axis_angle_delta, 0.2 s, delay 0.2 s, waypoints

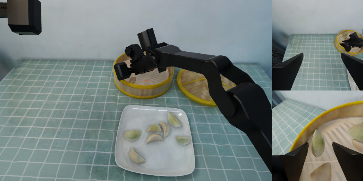R 564 74 50, 44 62 -65, 65 -72 -25, 55. L 353 295 336, 75 0 -66, -1 -100 -1, 86. Camera 8 39 495, 71 -2 -71, -1 -100 2

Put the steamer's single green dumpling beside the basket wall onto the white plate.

right position: 0.0 0.1 -0.7; rotation: -0.94 -0.35 0.00 0.4; gripper: 4.7
left position: 0.0 0.0 0.0
